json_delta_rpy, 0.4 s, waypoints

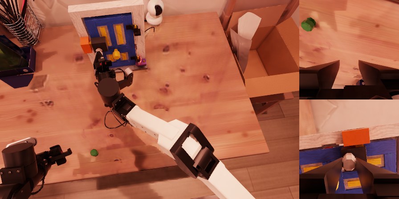R 595 107 183, 98 18 3, -1 -14 99, 24. L 297 292 101, 54 1 -84, -17 98 -9, 39. Camera 152 -4 752, 40 -7 -91, -16 -99 0

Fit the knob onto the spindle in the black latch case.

{"right": {"rotation": {"roll": 0.0, "pitch": 0.1, "yaw": -0.1}, "grip": 0.00}, "left": {"position": {"x": -15.1, "y": -96.3, "z": -32.3}, "rotation": {"roll": 6.1, "pitch": -3.8, "yaw": 9.9}, "grip": 0.43}}
